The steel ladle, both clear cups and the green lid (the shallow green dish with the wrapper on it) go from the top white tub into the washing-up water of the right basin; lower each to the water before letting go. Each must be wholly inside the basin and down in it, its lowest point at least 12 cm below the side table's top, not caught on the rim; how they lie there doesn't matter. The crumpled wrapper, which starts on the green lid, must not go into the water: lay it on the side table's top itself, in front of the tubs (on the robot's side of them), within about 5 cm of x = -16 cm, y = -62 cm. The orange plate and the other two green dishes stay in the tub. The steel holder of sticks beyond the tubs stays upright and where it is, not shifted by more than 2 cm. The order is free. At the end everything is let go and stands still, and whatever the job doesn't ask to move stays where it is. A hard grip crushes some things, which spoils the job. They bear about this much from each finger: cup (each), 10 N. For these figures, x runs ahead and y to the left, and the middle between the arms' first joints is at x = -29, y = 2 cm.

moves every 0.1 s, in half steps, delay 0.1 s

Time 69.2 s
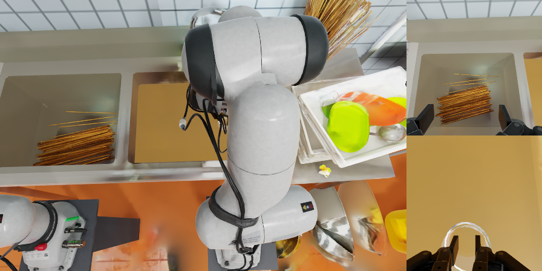C570 R522744353497599486597499477027e519577312 L359626337499589545600501501090e378580189

R493500515
R493500513
R495500511
R497502506
hold
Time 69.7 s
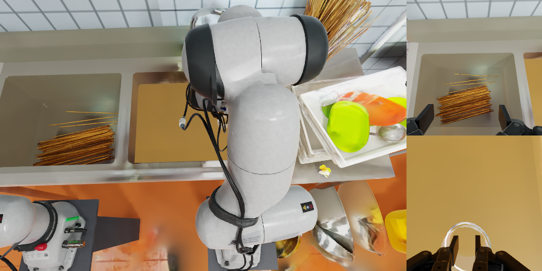C570 R522744354497599487597500477027e519577312 L359626337499589545600501501090e378580189

hold
R500504498
hold
hold
hold
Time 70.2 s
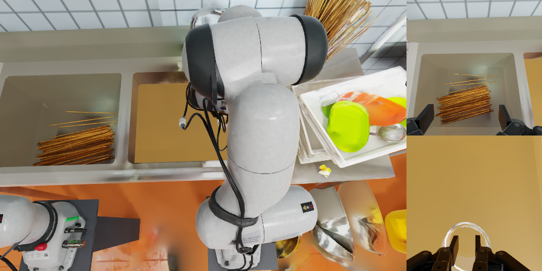C570 R522744354497599487597500477027e519577312 L359626337499589545600501501090e378580189

hold
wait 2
R500498498500500500491
R500498498500500500491
R500498498500500500491
hold
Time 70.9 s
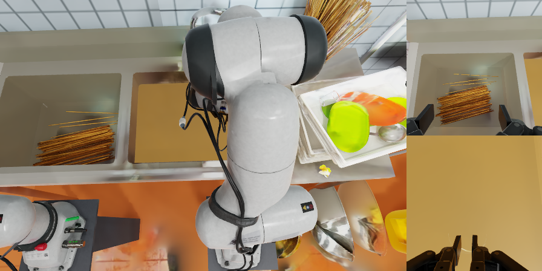C570 R522744355497599486597500477018e519578312 L359626337499589545600501501090e378580189

hold
hold
R500500500
hold
hold
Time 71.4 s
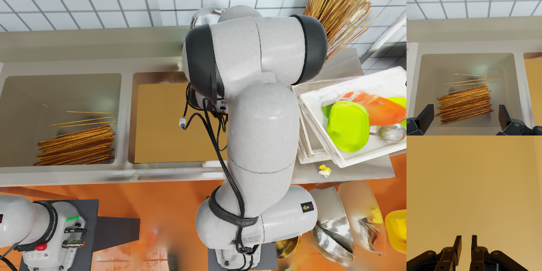C570 R522744354496599486597500477018e519576311 L359626337499589545600501501090e378580189

hold
R500488500
R500474500
R500436500
R500398500
R502358496502498502500
R503330488502496502500
R503318472502492504500
R506316459503490506500
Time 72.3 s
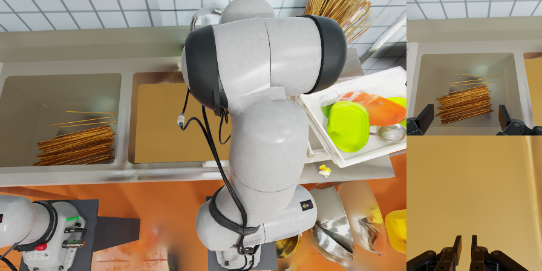C570 R521725357493599486598504479018e521567298 L359626337499589545600501501090e378580189

R507322451505490508500
R509328449505490508500
R511334449505488508500
R513338452505488508500
R520340456507488505500
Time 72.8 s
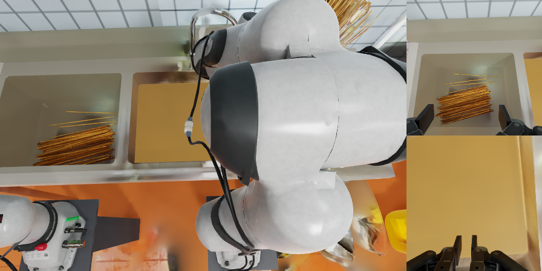C570 R519694353484598486598514485018e528555271 L359626337499589545600501501090e378580189

R524342457507488505500
R534346458507486505500
R543348463507486505500
R563352469507486507500
R582358474507486507500
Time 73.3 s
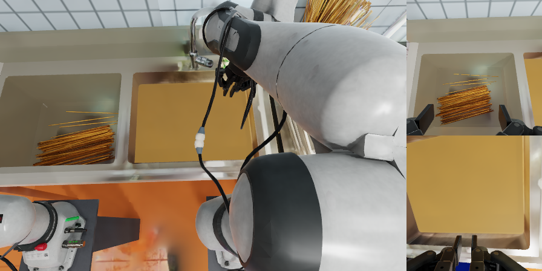C570 R521666347475596487597524493018e534553249 L359626337499589545600501501090e378580189

R608374477505486508522
R627390479505486508522
R645414481503488506521
R655434484502488504510
R664458487500488504500
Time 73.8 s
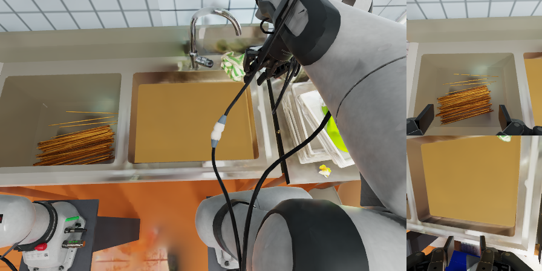C570 R540645344465593489593536504040e538554240 L359626337499589545600501501090e378580189

R670476489498488502500
R676494494496490500500
R679506498492490499500
R681512502490490497500
R681514502490488499500
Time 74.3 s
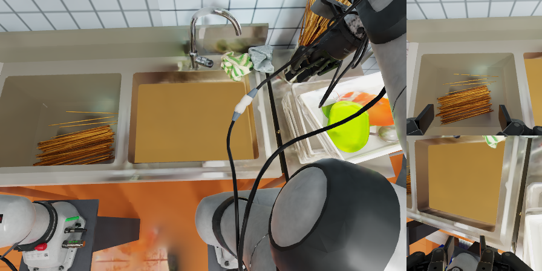C570 R567640341457590491589544513040e541554247 L359626337499589545600501501090e378580189

R679518504490490501500
R675520504490490503500
R671530503490490505500
R671538503488490505500
R669552499488490505500
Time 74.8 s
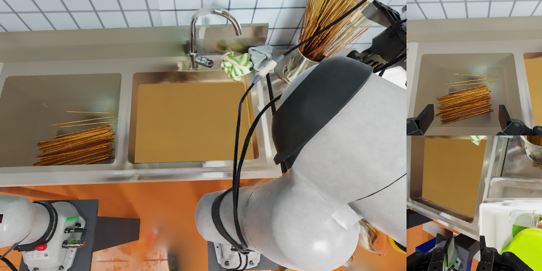C570 R596643340452587490585549522040e544557270 L359626337499589545600501501090e378580189

R667564497486490505500
R660578492486490505500
R654586488487490507500
R639588486489492507500
R627588485489492507500
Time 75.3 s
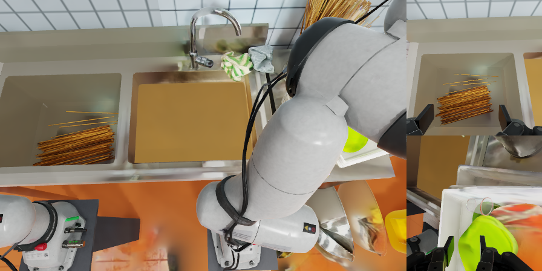C570 R622656339447584486579555528040e556570295 L359626337499589545600501501090e378580189

R599568488490494503500
R575546490490496501500
R548520495490498499500
R528500497492500497500
R520492496491500495500
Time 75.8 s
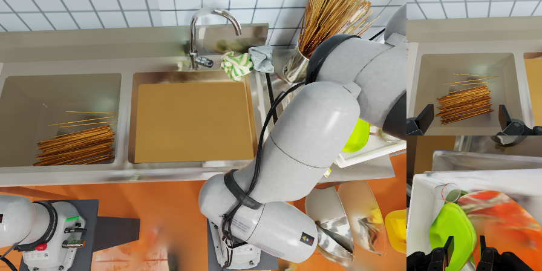C570 R633667338444581483575558530040e568583303 L359626337499589545600501501090e378580189

R516490494493502495500
R515492490491502495500
R513496489491504495500
R513498489491504495500
R511500487492504497500
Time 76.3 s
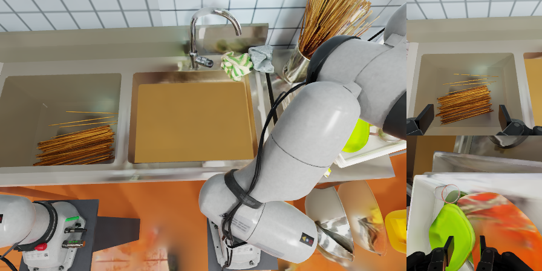C570 R634666339445582483576558531040e569584304 L359626337499589545600501501090e378580189

R509500489492502497500
R507502491494502497500
R505502493494500497500
R501502494
hold
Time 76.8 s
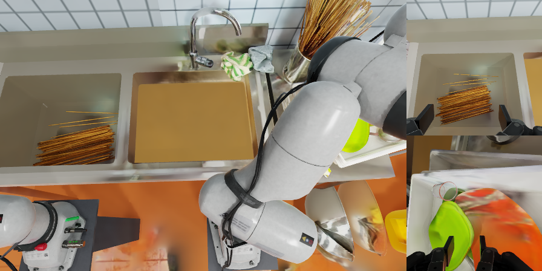C570 R635666338445582482577558527040e569584304 L359626337499589545600501501090e378580189

hold
hold
hold
hold
hold
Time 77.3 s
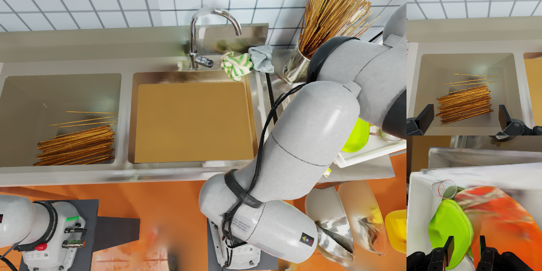C570 R635666337446582480577558527040e569584304 L359626337499589545600501501090e378580189

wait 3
R496506496502504502500
R491512495502506502500
R485524491502508502500
R479534490504510502500
R477532492504510502500
R474530497506508501500
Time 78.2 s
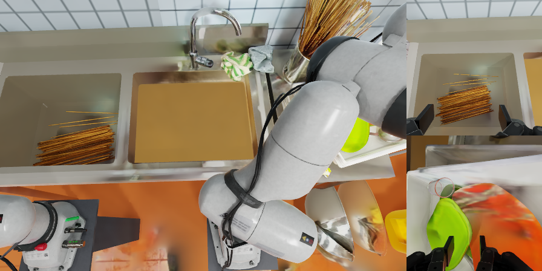C570 R635670335445581480578558525040e568584304 L359626337499589545600501501090e378580189

R472522501506506501500
R470516505508506501500
R470512505508504501500
R472512505508506501500
R472510503508506501500
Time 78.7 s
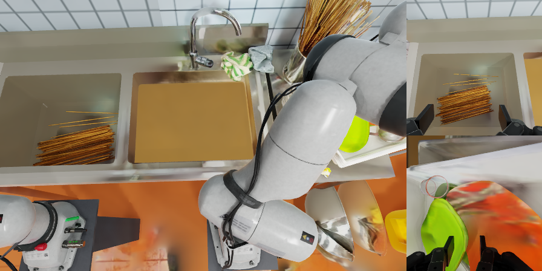C570 R633674335445581480578558524040e567584305 L359626337499589545600501501090e378580189

R474510503508506501500
R476506502508504501460
R478504504508504501460
R480504504508504501460
R484502504508504501475
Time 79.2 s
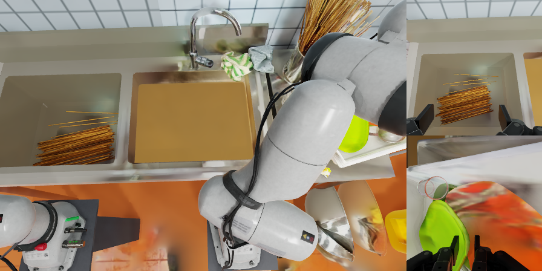C570 R631675334445581480578558524010e566583305 L359626337499589545600501501090e378580189

R484498504508504501491
R484498506508504499492
R484500506508504501492
R486500505506504501492
R490504505
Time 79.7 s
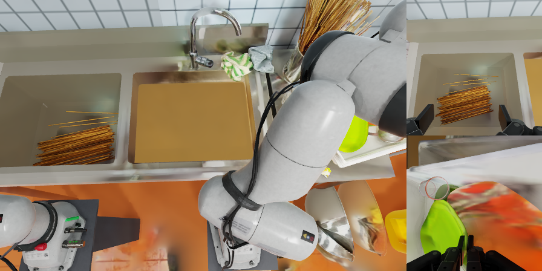C570 R630675334445582483578558524008e565581304 L359626337499589545600501501090e378580189

R497506506
R499506508
R503506508
R503506508
R505506506
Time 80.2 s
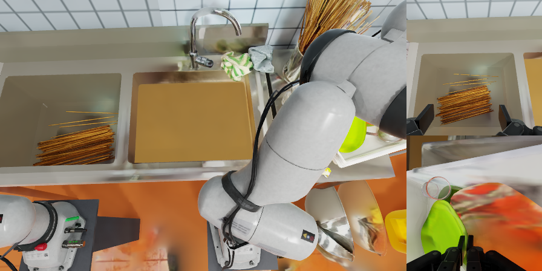C570 R629675334444582484578558524008e564580303 L359626337499589545600501501090e378580189

R505504506
R505504506
R505504506
R505504506
R505504506
R505504506
R505504506
R506502501
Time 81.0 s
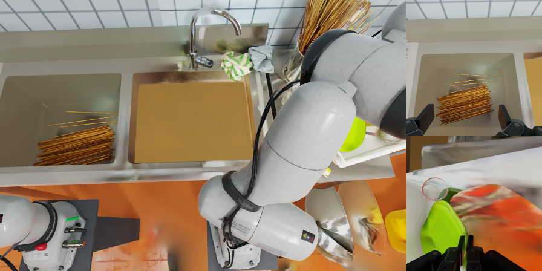C570 R628675336444581485578558524008e564580303 L359626337499589545600501501090e378580189

R508502495
R507500493
R507500493
R511488487
R512478479
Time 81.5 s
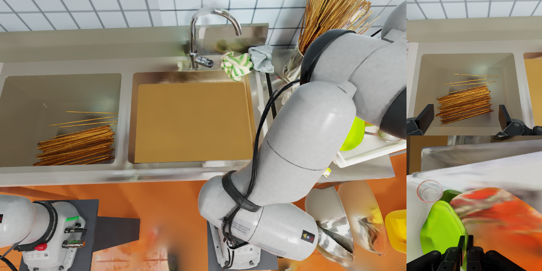C570 R628675336444582485578558524008e564580303 L359626337499589545600501501090e378580189

R511452473
R507428469
R491398475
R476372480498494502492
R460356486496494502493
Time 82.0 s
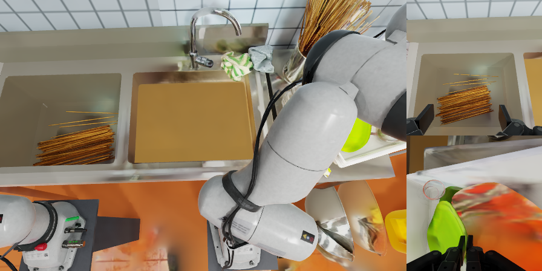C570 R631668335444582487579557524006e564578301 L359626337499589545600501501090e378580189

R450350487496496500494
R432350485494496501500
R418352482492496501500
R397354480492496501500
R385356480492496501497
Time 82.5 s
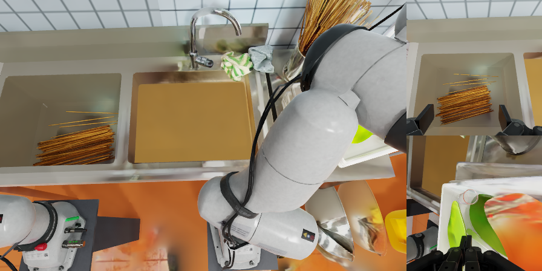C570 R622645338444582487578557524003e558570294 L359626337499589545600501501090e378580189

R373362477494496501497
R363372474494496501497
R348390471
R340406472
R330428473496504498497
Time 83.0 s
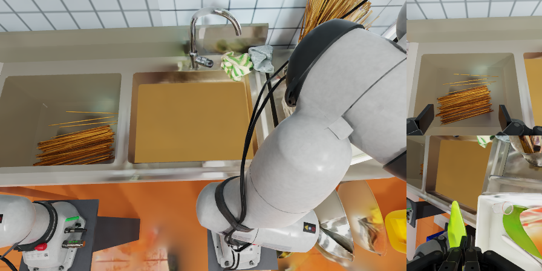C570 R601622342445583487579556524003e548560281 L359626337499589545600501501090e378580189

R325444476495512492497
R323464478495516488497
R323476478497516486497
R325490476496516484497
R329502475496516484497
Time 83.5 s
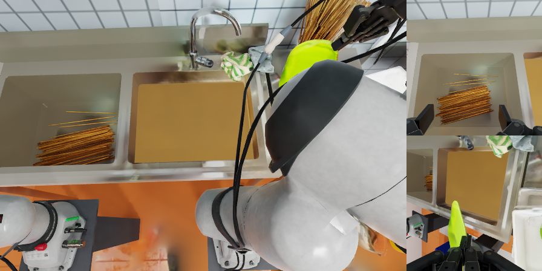C570 R571614348448585491584553512003e540554260 L359626337499589545600501501090e378580189

R335518477496516482497
R341532478496518480497
R351554479498520478497
R361572478498520478497
R381600474498522476497
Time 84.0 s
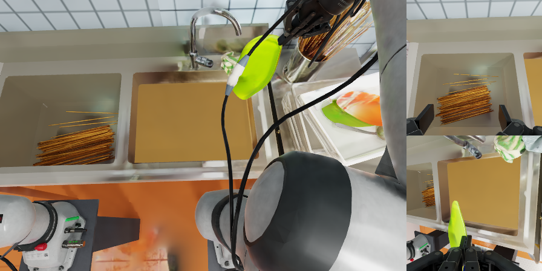C570 R541618353455589497589545498003e534553244 L359626337499589545600501501090e378580189

R398618470498524476497
R426636467498524476497
R446646463498522476497
R470652461498520478497
R484652461498518478497
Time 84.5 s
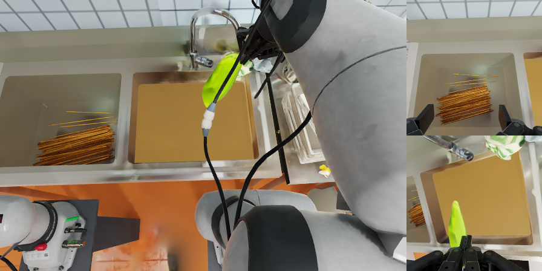C570 R525644354465594502592534481003e531554239 L359626337499589545600501501090e378580189

R496652462498516480497
R503652466498516480497
R505656469496514478497
R504658476494514479497
R500662480494514481497
